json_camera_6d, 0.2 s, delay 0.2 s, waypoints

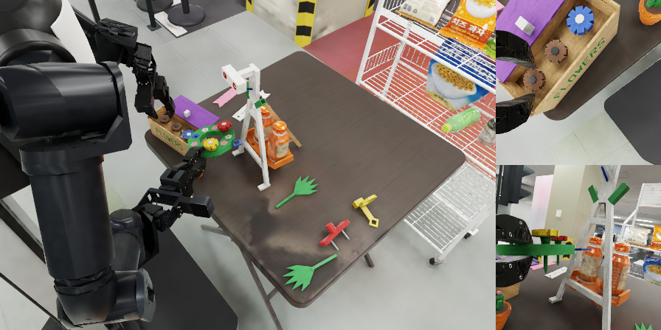R -125 -37 1070, 40 -63 67, 16 76 63, 16. L -284 -164 1286, 4 50 86, -100 3 4, 44. Camera 820, 0 -63 -78
{"right": {"position": [-0.125, -0.037, 1.070], "rotation": [0.903, 0.140, -0.405, 0.163, 0.762, 0.627], "gripper": 0.016}, "left": {"position": [-0.284, -0.164, 1.286], "rotation": [0.005, 0.863, -0.506, -0.999, 0.027, 0.036], "gripper": 0.044}}

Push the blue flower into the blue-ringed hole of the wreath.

{"right": {"position": [-0.125, -0.038, 1.070], "rotation": [0.904, 0.150, -0.401, 0.154, 0.759, 0.632], "gripper": 0.000}, "left": {"position": [-0.259, -0.176, 1.231], "rotation": [0.004, 0.860, -0.510, -0.999, 0.030, 0.042], "gripper": 0.048}}
